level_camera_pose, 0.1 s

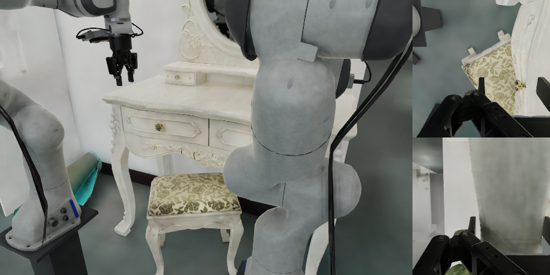R 383 140 962, 36 24 90, -93 0 37, 77. L -297 248 1054, 0 100 0, 41 0 91, 63. Camera 1098, 0 41 91, 100 0 0
R596535491536524590407500537077 L426562513500600500541500591063

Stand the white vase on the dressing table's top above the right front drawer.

R597536491537524590408500538088
